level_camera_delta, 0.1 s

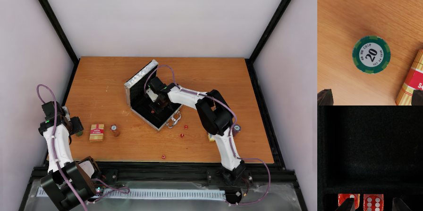R -22 898 537, -27 93 23, 66 1 75, 26. L -411 817 373, -19 91 37, 88 -1 47, 58. Camera 934, -1 85 52, 100 1 0

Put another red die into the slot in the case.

R524467472501506501501 L500500500500500500501
